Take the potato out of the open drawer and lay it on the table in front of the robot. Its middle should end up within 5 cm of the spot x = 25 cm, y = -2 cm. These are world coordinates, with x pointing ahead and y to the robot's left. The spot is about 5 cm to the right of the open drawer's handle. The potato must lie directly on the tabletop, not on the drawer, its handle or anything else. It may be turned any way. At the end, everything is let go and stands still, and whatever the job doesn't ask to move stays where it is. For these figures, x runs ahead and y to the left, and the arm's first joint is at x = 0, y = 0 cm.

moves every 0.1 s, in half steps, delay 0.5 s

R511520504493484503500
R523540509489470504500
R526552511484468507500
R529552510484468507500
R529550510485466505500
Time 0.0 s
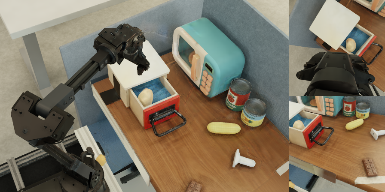C551 R489672413495594533412481543049

R529552510484468507500
R517530507491484504500
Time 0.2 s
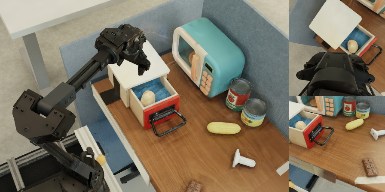C551 R490674413493595529408482535049

R515528505493484505500
R515530505493478503500
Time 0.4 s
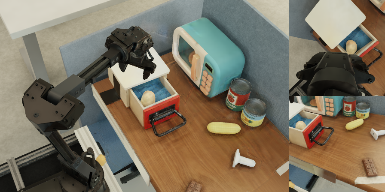C551 R493681414487597520404483522049

R518532504491480504500
R512518500493488503500
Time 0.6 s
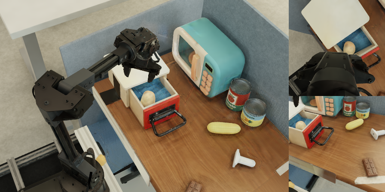C551 R495685415484598515402482513049

R510514500496492501500
R508514500496490499500
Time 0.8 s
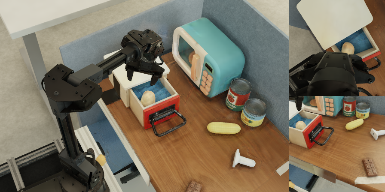C551 R497688415481598510402480507049

R508516500494490499500
R508514502496490499500
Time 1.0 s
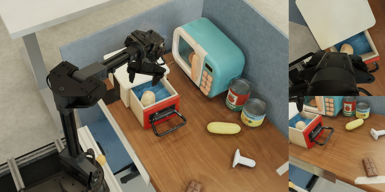C551 R498691416479598506402479500049

R506512501498488502500
R506514501496490501500
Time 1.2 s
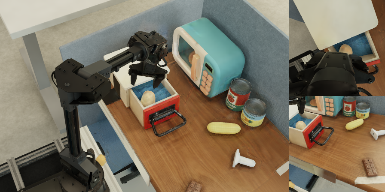C551 R498693416478597503403478497049

R506514501496490501500
R506508501498492500500
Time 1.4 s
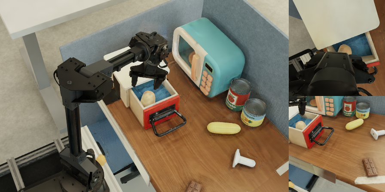C551 R499695416478598500403478494049

R504502501
R504498501
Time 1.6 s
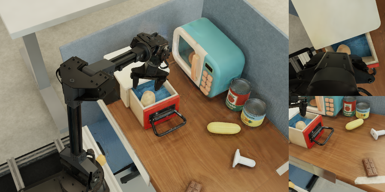C551 R499696416477597498403477491049

R504498501
R504498501
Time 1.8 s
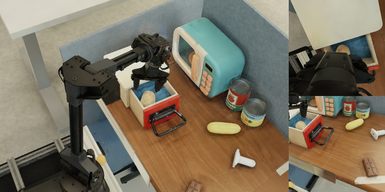C551 R500698416477597496403477489049

R504498501
hold
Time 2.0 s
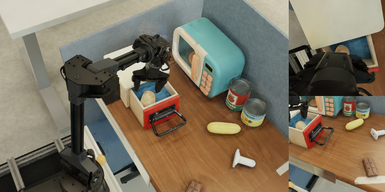C551 R500699416477597495404476487049

hold
hold
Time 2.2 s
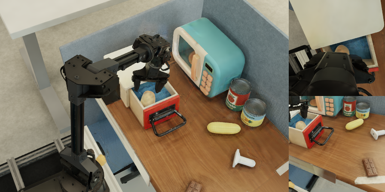C551 R500699416477597495404476487049

R502506498
R505512497
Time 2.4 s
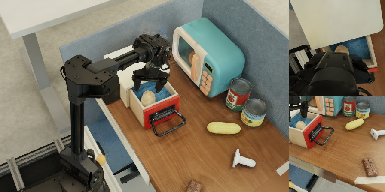C551 R500698416477597495404477487049

R505510497
R503512496
R505514495
R507512497
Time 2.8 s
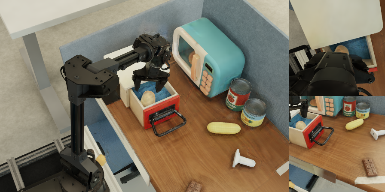C551 R501698416477597495404477486049

R505516495
R503520496
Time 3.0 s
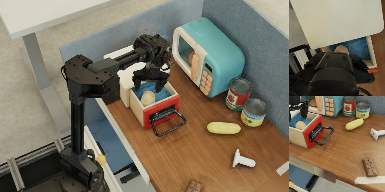C551 R501699416477597495404476485049

R503516496
R501516496
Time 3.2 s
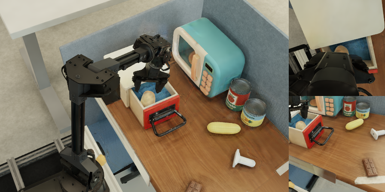C551 R501699416477597495404477485049

R500518498
R500516498
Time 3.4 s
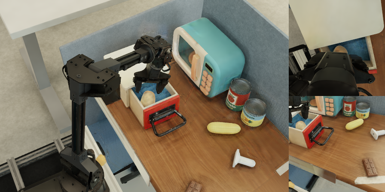C551 R501700416477597495404477485049

R500516498
R500518498
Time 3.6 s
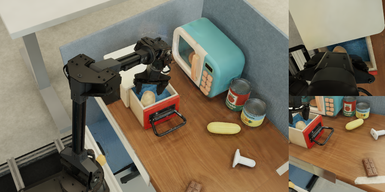C551 R501702416477597494404477485049

R500516498
R500516498
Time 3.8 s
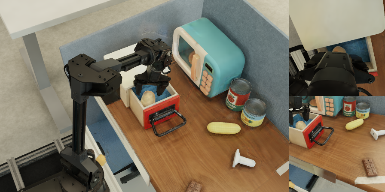C551 R501703416478597495404477485049

R500518498
R500516498
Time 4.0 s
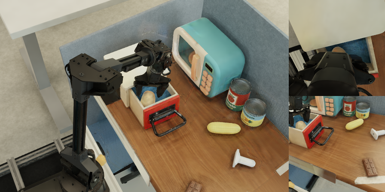C551 R502704416478597494404477485049

R498516498
R500518500
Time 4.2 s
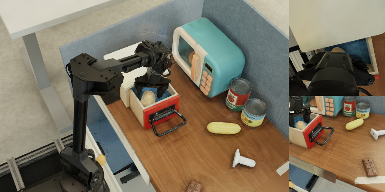C551 R502705416478597494404477485049

R500516498
R498510498
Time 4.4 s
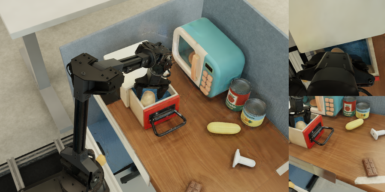C551 R502706416478597494404477484049

R498506498
R500504500
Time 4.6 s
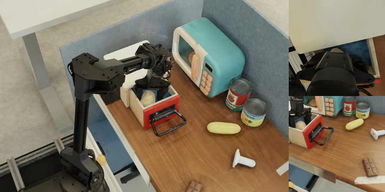C551 R502708416478597494404477484049

R500504500
R500504498
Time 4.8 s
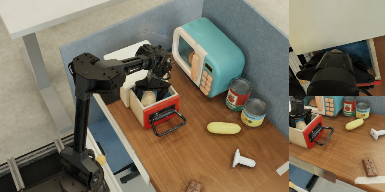C551 R502709416478597494404477484049

R500504500
hold
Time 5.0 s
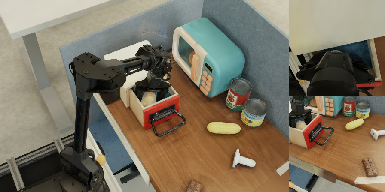C551 R502709416478597494404477484049

hold
hold
hold
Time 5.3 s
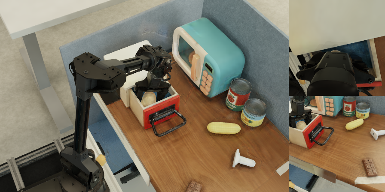C551 R502709416478597494404478484049

R498502498500500500460
R498500500500500500460
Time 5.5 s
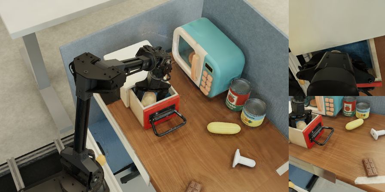C551 R502709416478597494404478485049

R500500500500500500461
R500500500500500500462
R500498500500500500462
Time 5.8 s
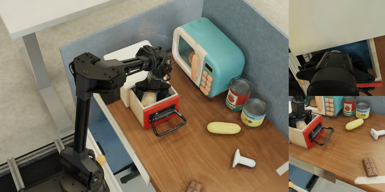C551 R502709416478597495404478485049

R500500500500500500463
R500482500
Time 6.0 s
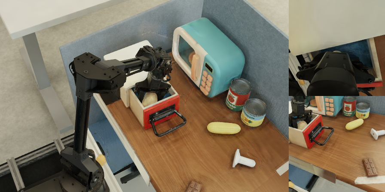C551 R502710415478597495404478485039

R500464500
R500448500
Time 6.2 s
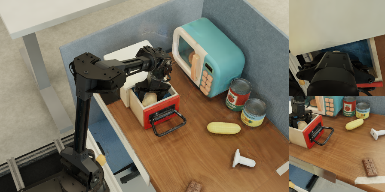C551 R502710415478597494404478485038

R502434502
R506422501
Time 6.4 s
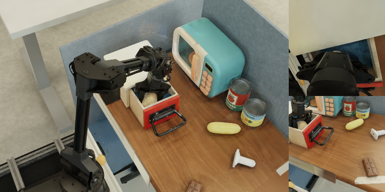C551 R502710415478597494404478485038

R507416497
R507444497
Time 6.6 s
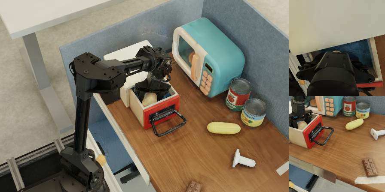C551 R502709415477597494404477485038

R507474497
R505492497
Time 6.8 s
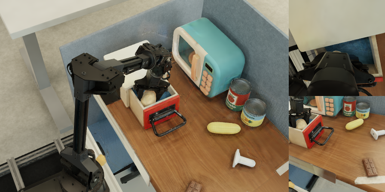C551 R501703415476597493404475485038

R505494497
R505492497
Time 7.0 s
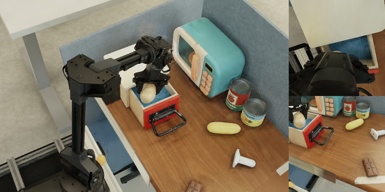C551 R501698415475597493405474485038

R505492497
R502494498
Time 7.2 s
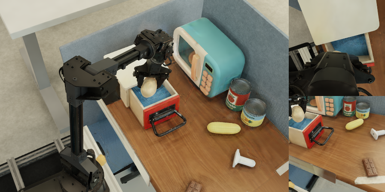C551 R501694415476597495404475484038

R500496500
hold
hold
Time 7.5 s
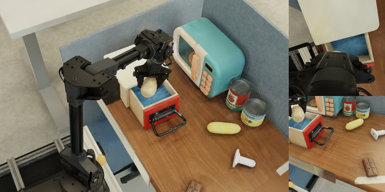C551 R501694415476597495404476484038

hold
hold
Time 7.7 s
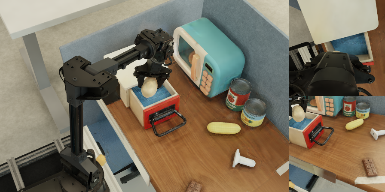C551 R502693415476597494404476485038

hold
R514500472501500494490
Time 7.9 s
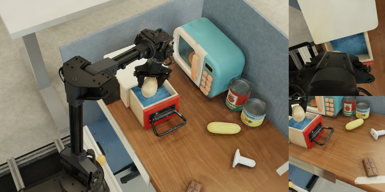C551 R502693415477597494404476485038

R525502444502500490490
R532504431503502486490
R532510431503502484490
R525510444502500488490
R525514446502502488490
R528520440505500485490
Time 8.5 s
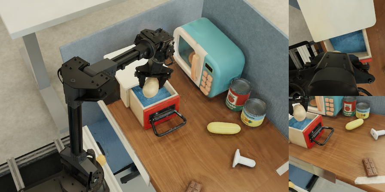C551 R504692410480598494403479485038

R526522440502500488490
R526528442502502488490
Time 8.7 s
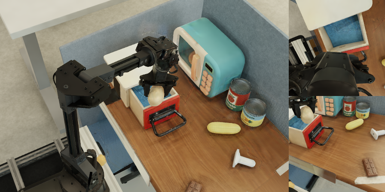C551 R507692405484599495402483485038

R525538444503502486490
R521540445502502488490
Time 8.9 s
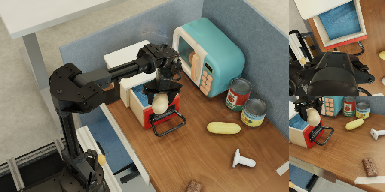C551 R509693400488599496402488485038

R517548456502500488490
R513554464503500486490
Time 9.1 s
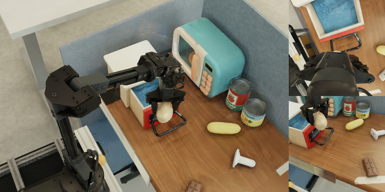C551 R512695394493600497401492485038

R508552469500500490490
R505538476
